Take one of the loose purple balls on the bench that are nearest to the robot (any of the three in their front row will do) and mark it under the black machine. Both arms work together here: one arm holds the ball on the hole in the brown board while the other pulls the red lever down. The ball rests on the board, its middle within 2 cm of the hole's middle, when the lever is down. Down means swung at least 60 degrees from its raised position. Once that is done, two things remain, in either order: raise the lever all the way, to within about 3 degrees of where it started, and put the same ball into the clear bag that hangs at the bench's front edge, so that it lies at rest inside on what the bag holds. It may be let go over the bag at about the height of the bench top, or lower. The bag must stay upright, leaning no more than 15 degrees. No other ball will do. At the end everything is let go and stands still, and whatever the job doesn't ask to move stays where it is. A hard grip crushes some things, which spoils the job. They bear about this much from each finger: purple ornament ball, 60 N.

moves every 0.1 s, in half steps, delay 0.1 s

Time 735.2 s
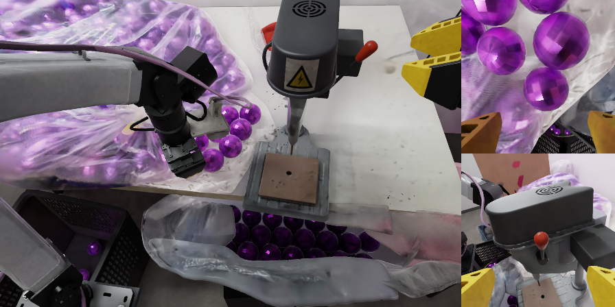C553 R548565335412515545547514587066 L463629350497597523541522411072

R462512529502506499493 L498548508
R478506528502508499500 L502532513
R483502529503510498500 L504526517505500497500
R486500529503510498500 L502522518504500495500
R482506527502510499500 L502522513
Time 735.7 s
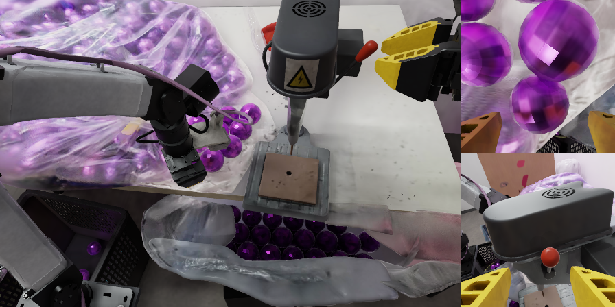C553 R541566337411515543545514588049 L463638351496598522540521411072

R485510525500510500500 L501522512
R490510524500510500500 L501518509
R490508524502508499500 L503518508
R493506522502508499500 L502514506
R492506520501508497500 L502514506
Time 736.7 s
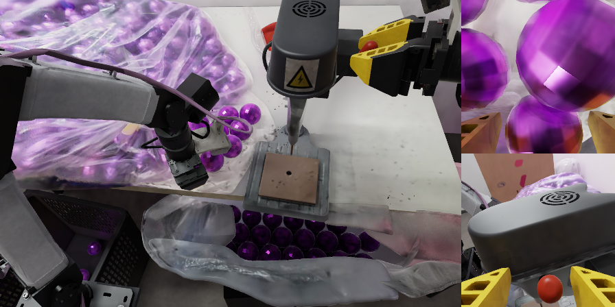C553 R535567341412516544546514588049 L463643353497597523540522411072

R502504511502506499500
R502504511500506500500
R501504509
R501504509
R503504508502506499500
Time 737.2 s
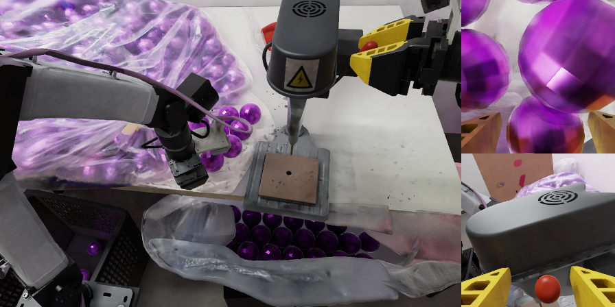C553 R535567341412516544546514587049 L462644353497597523540522411072

R503504508502506499500
R503504508502506499500
R503504508502506499500
R503504508502506499500
R503504508502506499500
R503504508
R501502504
hold
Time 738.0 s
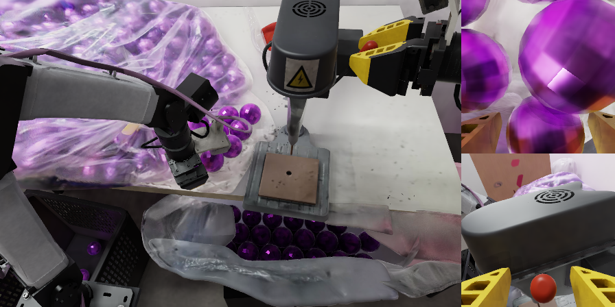C553 R536568342413516546548514586049 L463644353497597523540522411072

hold
hold
hold
L500500500501500502495
L500500500501500502495
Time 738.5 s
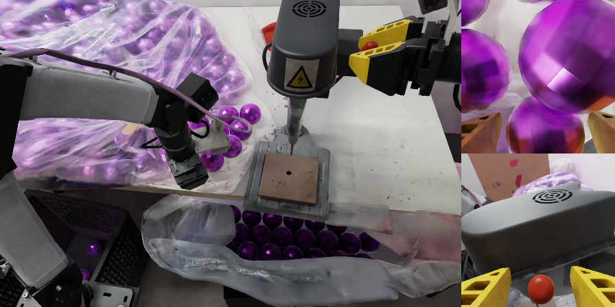C553 R536568342413516547549514586049 L463644353497597523540522411070

L500500500500500500490
L500500500500500500490
L500500500500500500490
L500498500501500502490
L500498500501500502490
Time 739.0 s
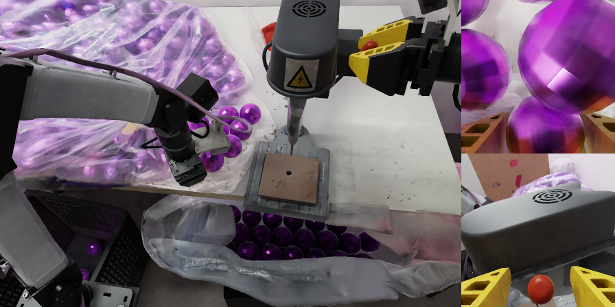C553 R536568342413516547549514586049 L463644353497597522540522411055

L498500501500500500490
L500500500500500500492
L500500500500500500495
L500500500501500502495
L503478493502500499505
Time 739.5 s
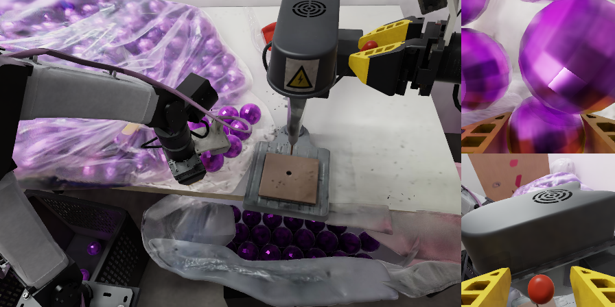C553 R536568342413516547549514586049 L462644353497597522540522411050

L505456489502500496500
L513438484506500481500
L522420482513500467500
L535418481517500454500
L545428477516500450500
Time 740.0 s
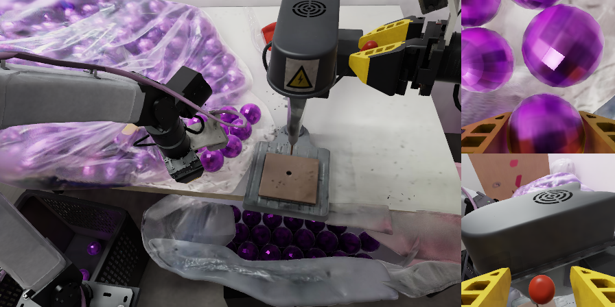C553 R536568342413516547549514586049 L463637351505597525541521411050

L557440480517500447500
L566446483517498444500
L577448488518498441500
L585450490520500440500
L590452494520500438500
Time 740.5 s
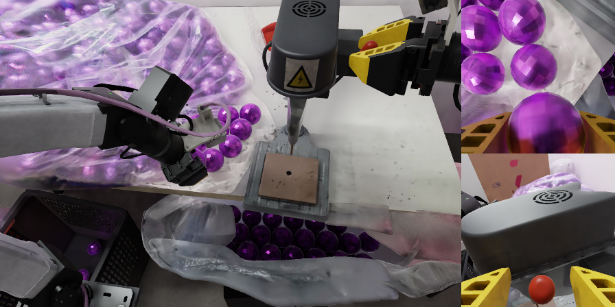C553 R536568342413516547549514586049 L472630345534588533547515413050

L593454497522500436500
L596456502523498435500
L597454506525498434500
L578450512521498446500
L572452516521498449500
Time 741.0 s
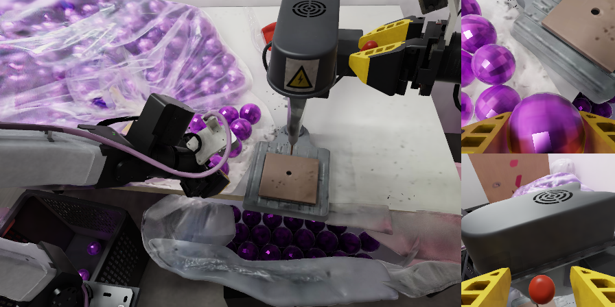C553 R536568342413516547549514586049 L484631341557572539551507414050

L567458517520498452500
L563468510518500456500
L552466508516500463500
L550458512517500464500
L545456513515500465500
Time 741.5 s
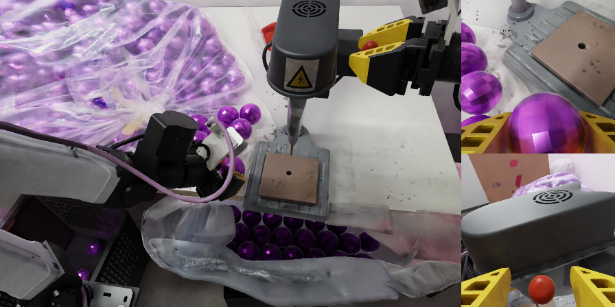C553 R536568342413516547549514586049 L491631343568559544553504415050

L542466508513500469500
L538470506512500472500
L538468506512500472500
L536468507514500471500
L529466507512500475500
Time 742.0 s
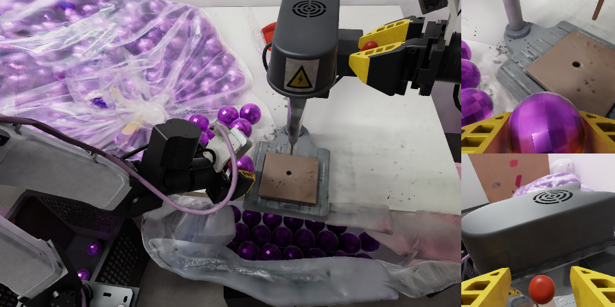C553 R536568342413516547549514586049 L495632343573551546553501415050

L523464506511500480500
L519460506510500483500
L517464503509500484500
L514468503506500488500
L513472501505500489500
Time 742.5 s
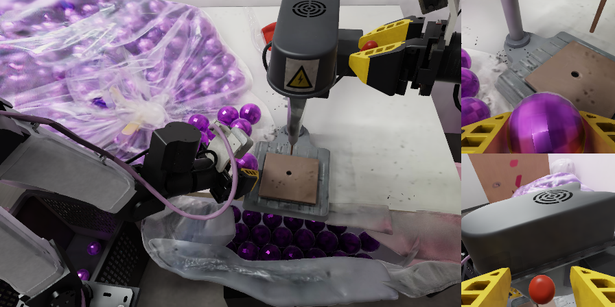C553 R536568342413516547549514586049 L497631344575546547553500415050

L513474501505500489500
L513474501505500489500
L513474501506500491500
L513474501506502491500
L513474501506502491500
L511474502506500491500
L511474502506500491500
L511476502506500491500
L511474502506500491500
L511474502506500491500
L511474502506500491500
L511474502506500491500
L511474502506500491500
L511476502506500491500
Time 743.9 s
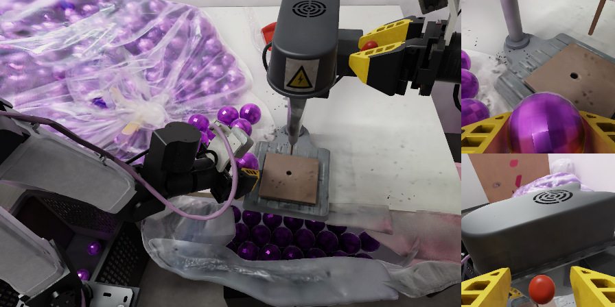C553 R536568342413516547549514586049 L498630343576545547553500415050

L508478504504500492500
L505484504504500495500
L502488503
L502488503
L502488503
L519496504506500491500
L537504504508500487500
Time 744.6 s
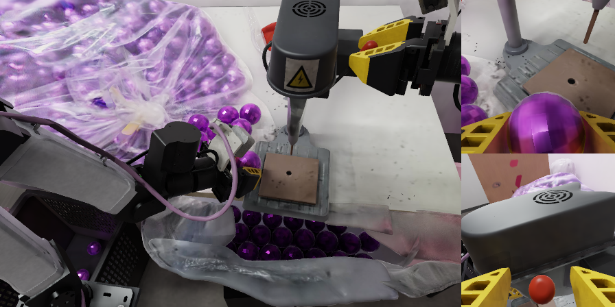C553 R536568342413516547549514586049 L499629343577542548553500415050

L554512504510500483500
L563510507512498479500
L570492517516496477500
L572488516514496478500
L561494514510496486500
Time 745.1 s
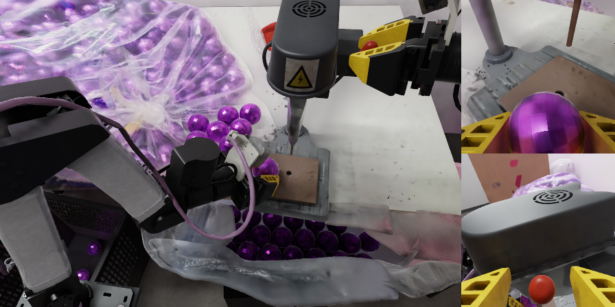C553 R536568342413516547549514586049 L509634342581535547551500414050

L551500514506494491500
L538506513502494496500
L531510510
L515520507499496503500
L503526505497496507500
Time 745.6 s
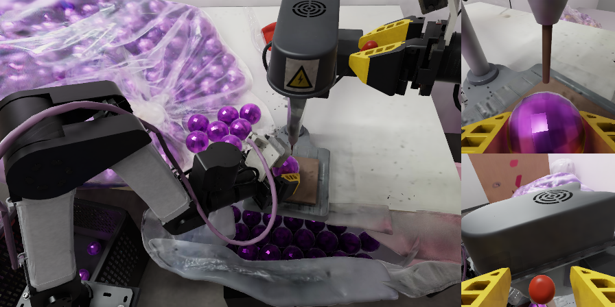C553 R536568342413516547549514586049 L518634343582529549551500414050

L497532502494496509500
L495532503494496509500
L493538500494498512500
L492542498492498513500
L489548498491498516500
L488552496490498517500
L488552496490498517500
L489552498490498517500
L489550498490498517500
L489550498490498517500
L488550496490498517500
L488550496490498517500
L488550496490498517500
L488550496491498516500
L488550496490498517500
L489550498491498516500
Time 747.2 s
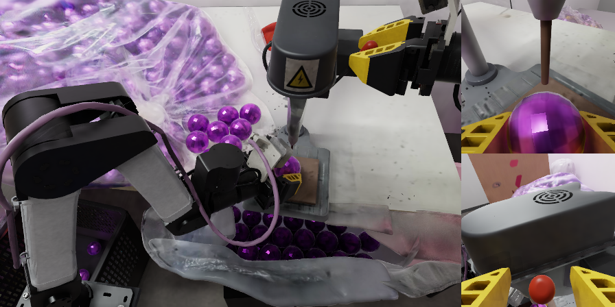C553 R536568342413516547549514586049 L518634343582529549552500414050

L488548496490498517500
L488548496491498516500
L488548496491498518500
L488548496491498518500
L488548496491498518500
L488548496492498517500
L488548496491498516500
L488548496491498516500
L488548496491498516500
L488546496491498516500
R500500500500500500495 L487546495491498516500
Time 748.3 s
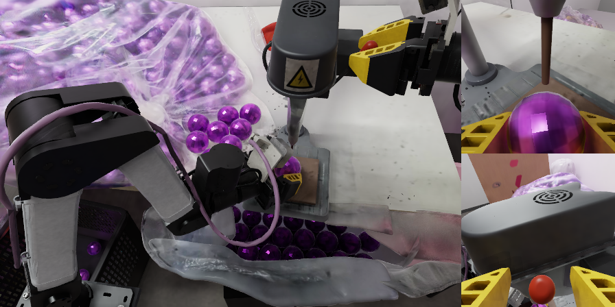C553 R536568342413516547549514586049 L519635344582528550552500415050

R500500500500500500495 L487546495490498517500
R500500500500500500493 L487546495490498517500
R500500500500500500493 L487546495491498516500
R500500500500500500493 L487546495491498516500
R501500502500500500493 L487546495491498516500
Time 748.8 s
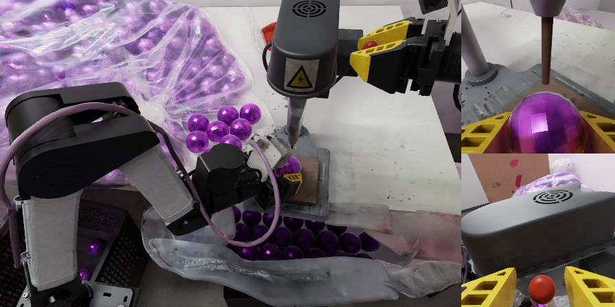C553 R536568342413516547549514586039 L519635344582528550552500415050

R500500500500500500493 L485546496491498516500
R500500500500500500493 L487546495491498516500
R500500500500500500493 L487546495491500516500
R500500500500500500493 L487546495491500516500
R500500500500500500493 L487546495491500516500
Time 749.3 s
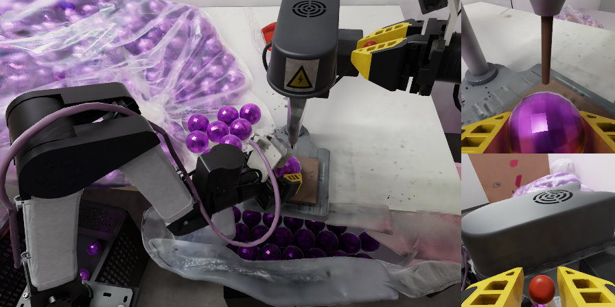C553 R536568342413516547549514586026 L519635344582528550552500415050

R500500500500500500493 L487544495491500516500
R500500500500500500493 L487546495491500516500
R500500500500500500493 L487544495491500516500
R500498500500500500493 L487546495490500517500
R500500500500498500493 L487544495491500516500
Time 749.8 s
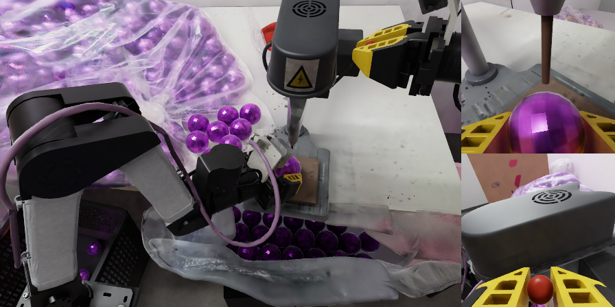C553 R536568342413516547549513586017 L519635344582528550552500415050

R500498500500498500495 L487546495490500517500
R499498498500498500495 L487544495491500516500
R499500488514496495506 L487544495491500516500
R497502478528494488500 L487544495491500516500
R496504469541492482500 L487544495491500516500
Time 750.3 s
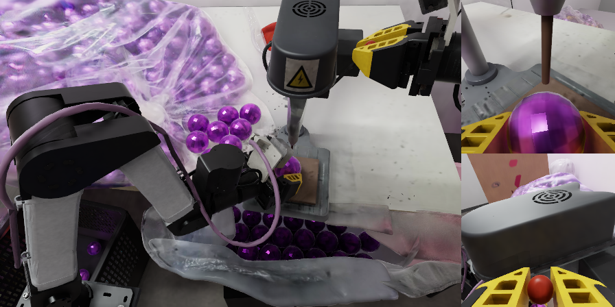C553 R535568342413515547549509587017 L519635344582528550552500415050

R493506466548492479500 L487544495491500516500
R493508466550490478500 L487546495491500516500
R495508467552490476500 L487544495491500516500
R494510470552490476500 L487544495491500516500
R494512470555492477500 L487544495491500516500
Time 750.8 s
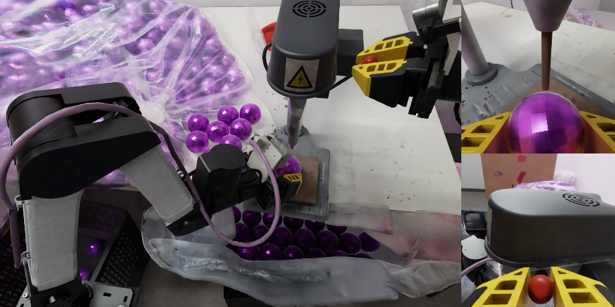C553 R534569335413513547544478587017 L519635344582528550552500415050

R494512470556492476500 L487544495491500516500
R495514472556492476500 L487544495491500516500
R495514475556492476500 L487544495491500516500
R496514476558492475500 L487544495491500516500
R494516477558492475500 L487544495491500516500
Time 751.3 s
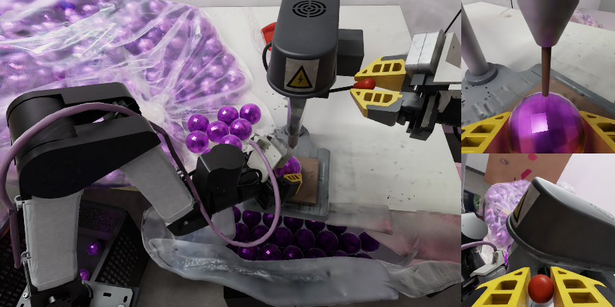C553 R533573330412510547536449578017 L519635344582528550552500415050

R495516479558494475500 L487544495491500516500
R495518479560494474500 L487544495491500516500
R495518482560494474500 L487544495491500516500
R496510488545494481500 L487544495491500516500
R496508488542494483500 L487544495491500516500
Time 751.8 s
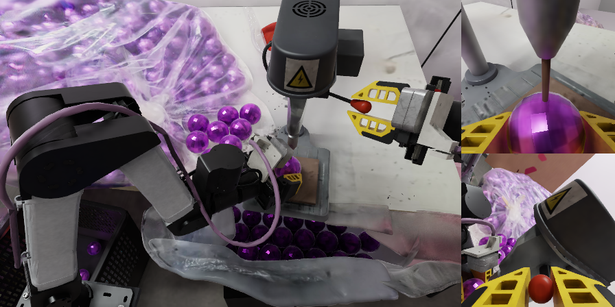C553 R532578326412508548524422557017 L519635344582528550552500415050

R498506489542494483500 L487546495491500516500
R496508488542494483500 L487544495491500516500
R496508491542496483500 L487544495491500516500
R496508491542496483500 L487544495491500516500
R496508491542496483500 L487544495490500517500
